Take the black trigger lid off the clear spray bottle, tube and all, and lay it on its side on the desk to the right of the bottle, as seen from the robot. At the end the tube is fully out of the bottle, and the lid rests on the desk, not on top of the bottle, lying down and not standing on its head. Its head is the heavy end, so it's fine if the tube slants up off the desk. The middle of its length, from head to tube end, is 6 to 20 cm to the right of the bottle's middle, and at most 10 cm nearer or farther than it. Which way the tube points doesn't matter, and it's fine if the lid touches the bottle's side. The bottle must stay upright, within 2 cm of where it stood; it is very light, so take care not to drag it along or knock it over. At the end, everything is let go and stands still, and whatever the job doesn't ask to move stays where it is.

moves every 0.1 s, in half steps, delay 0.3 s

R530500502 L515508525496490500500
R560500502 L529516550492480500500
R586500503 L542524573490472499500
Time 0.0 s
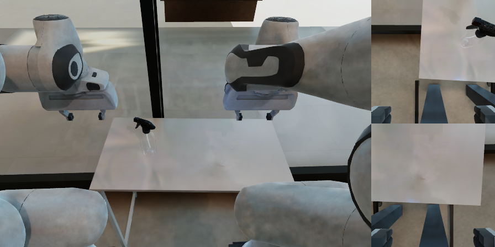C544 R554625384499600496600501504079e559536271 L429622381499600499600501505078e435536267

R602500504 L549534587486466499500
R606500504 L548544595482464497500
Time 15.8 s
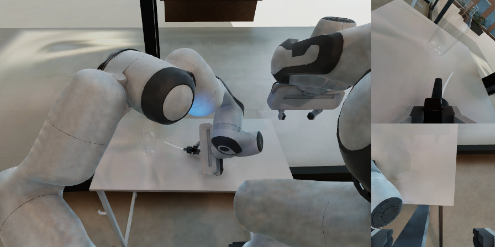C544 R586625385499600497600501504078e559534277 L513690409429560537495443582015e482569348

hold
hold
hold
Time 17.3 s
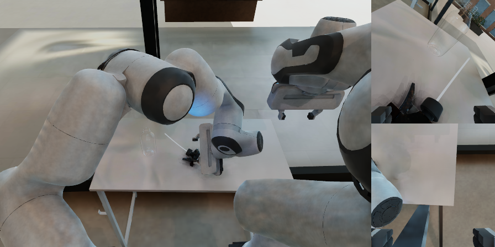C544 R586625385499600497600501504078e559534277 L512690409429560537495444583077e482569348

L517418453
L545376451e486424435
L561346452e486418425
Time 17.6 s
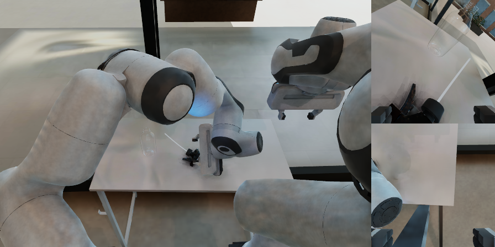C544 R586625385499600497600501504078e559534277 L512690408428560536496444583077e482568348

L544378463
L519424475
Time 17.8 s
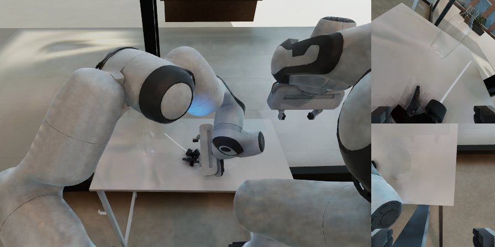C544 R586625385499600497600501504078e559534277 L514687406429560535494445583077e482566346

L495472488
L484498497
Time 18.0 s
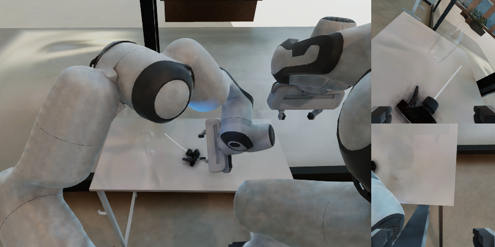C544 R586625385499600497600501504078e559534277 L519676403429561535494445583077e481561342

L482502499
L490500499
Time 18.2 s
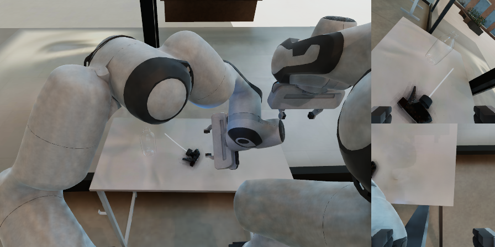C544 R586624385499600497600501504078e559534277 L523669401430561537495444582077e481558339

L500496498
L504494498
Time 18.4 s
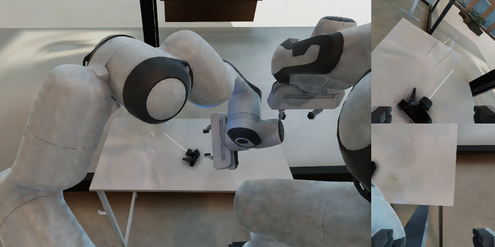C544 R586625385499600497600501504078e559534277 L521670401429560536495444583077e481558338

L506494498
L504494498
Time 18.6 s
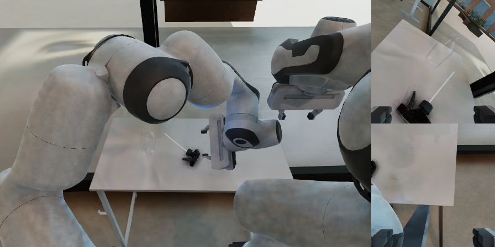C544 R586625385499600497600501504078e559534277 L520670401428560536495444583077e480558338

L502496498
hold
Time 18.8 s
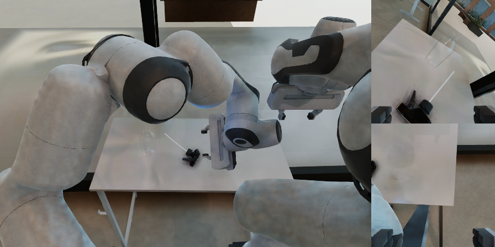C544 R586625385499600497600501504078e559534277 L520670401429560536495444583077e480557338

hold
hold
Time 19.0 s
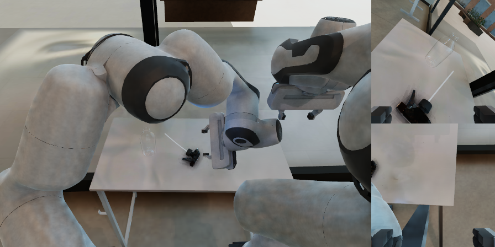C544 R586625385499600497600501504078e559534277 L520669401429560536495444583077e480557338

hold
hold
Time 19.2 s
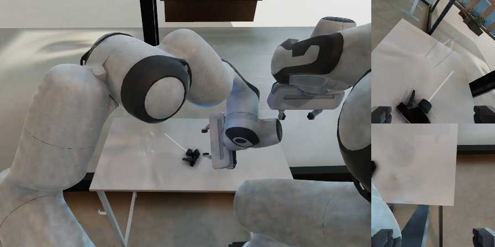C544 R586625385499600497600501504078e559534277 L520669401429560537495444583077e480557338

hold
hold
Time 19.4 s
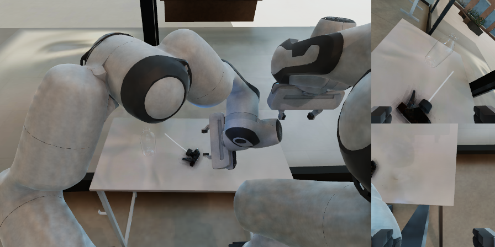C544 R586625385499600497600501504078e559534277 L520669401429560537495444583077e480557338

hold
hold
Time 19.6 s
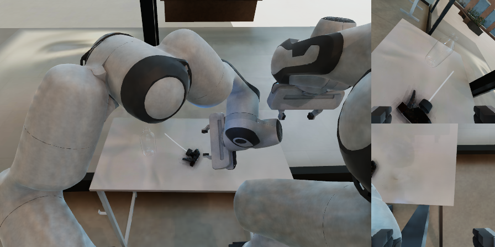C544 R586625385499600497600501504078e559534277 L520669400429560537495444583077e480557338

hold
hold
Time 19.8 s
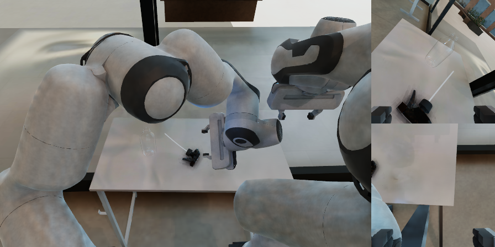C544 R586625385499600497600501504078e559534277 L520669400429560537495444583077e480557338

hold
hold
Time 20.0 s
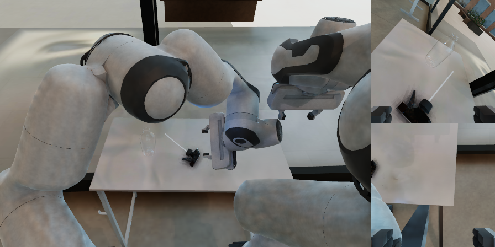C544 R586625385499600497600501504078e559534277 L520669400429560537495444583077e480557338

hold
hold
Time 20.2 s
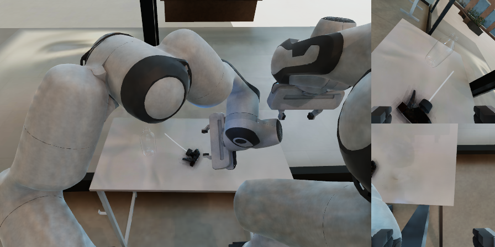C544 R586625385499600497600501504078e559534277 L520669400429560537495444583077e480557338

hold
hold
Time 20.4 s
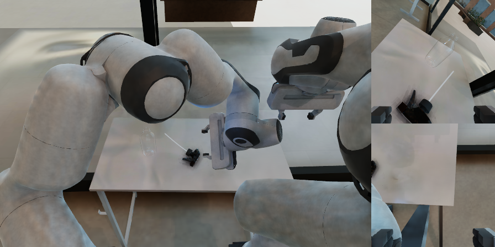C544 R586625385499600497600501504078e559534277 L520669400429560537495444583077e480557338

done
